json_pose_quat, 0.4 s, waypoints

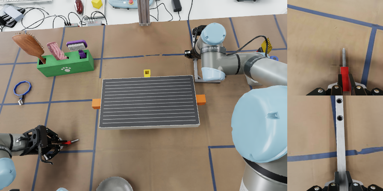R 751 -246 23, 34 -3 -94, -9 -100 0, 14. L 345 370 21, 15 -47 -87, -96 -29 -1, 13. Camera 203 -18 813, 41 4 -91, -2 -100 -6
{"right": {"position": [0.751, -0.246, 0.023], "rotation": [0.009, 0.984, -0.046, 0.174], "gripper": 0.014}, "left": {"position": [0.345, 0.370, 0.021], "rotation": [0.151, 0.775, -0.578, 0.207], "gripper": 0.013}}

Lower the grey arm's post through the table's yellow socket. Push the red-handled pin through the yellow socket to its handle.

{"right": {"position": [0.735, -0.225, 0.117], "rotation": [-0.037, 0.987, -0.103, 0.121], "gripper": 0.000}, "left": {"position": [0.408, 0.336, 0.078], "rotation": [0.189, 0.773, -0.582, 0.169], "gripper": 0.000}}
